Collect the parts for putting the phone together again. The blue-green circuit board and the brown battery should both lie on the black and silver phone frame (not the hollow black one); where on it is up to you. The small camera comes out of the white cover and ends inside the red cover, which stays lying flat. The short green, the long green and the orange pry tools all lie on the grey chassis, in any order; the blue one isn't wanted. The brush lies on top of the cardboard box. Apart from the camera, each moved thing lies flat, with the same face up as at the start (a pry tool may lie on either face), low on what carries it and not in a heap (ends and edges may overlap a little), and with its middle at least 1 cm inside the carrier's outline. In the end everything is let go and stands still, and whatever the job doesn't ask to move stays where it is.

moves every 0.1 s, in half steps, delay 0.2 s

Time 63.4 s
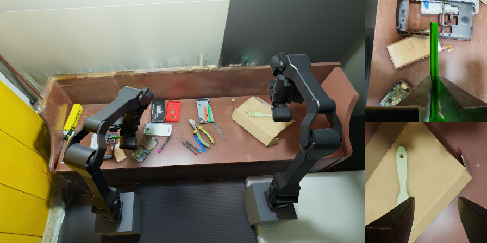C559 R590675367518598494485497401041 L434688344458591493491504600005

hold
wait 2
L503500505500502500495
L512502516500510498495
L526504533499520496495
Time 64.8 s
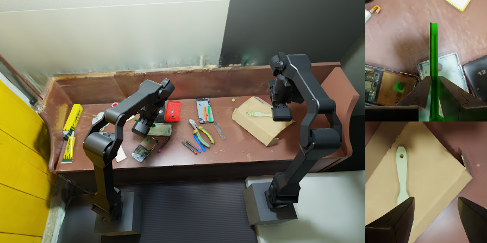C559 R590675367518598494485497401041 L459694369468594515549503587005

L624524564504570501495
L626524555507568503495
L625526547507566505495
L619526538507562505495
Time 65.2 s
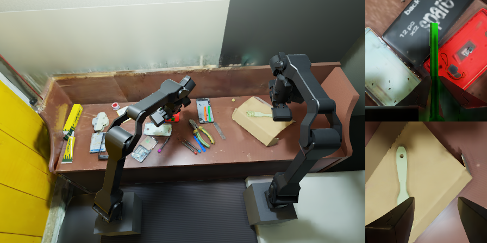C559 R590675367518598494485497401041 L487700383481593532587501550005

L611524530508558507495
L601520521509550506495
L587518514509544504495
L571516507507536503495
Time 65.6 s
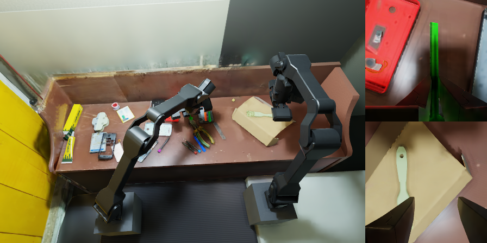C559 R590675367518598494485497401041 L507705388491591540599502517005

L550510506505526503495
L529506504504514501495
L513502501
hold
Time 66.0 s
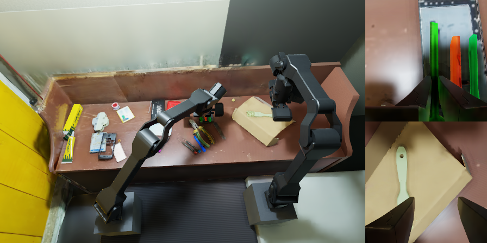C559 R590675367518598494485497401041 L518707389498590545600503497005

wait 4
L500504502
L498506500
L498510500
L496510499500498502495
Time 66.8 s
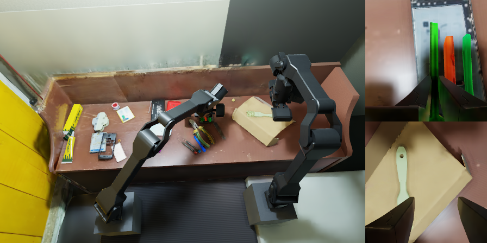C559 R590675367518598494485497401041 L518708389499589545600503497005

L498508498
L500506500
L500504500
hold
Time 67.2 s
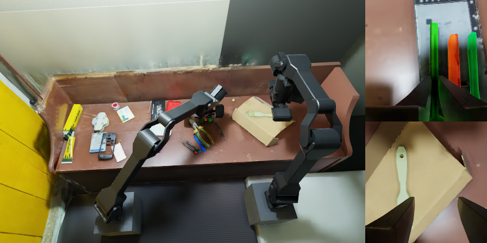C559 R590675367518598494485497401041 L518710389498589545600504498005

hold
L502498500500500500514
L500498500500500498511
L498472498500500498510
L495450495
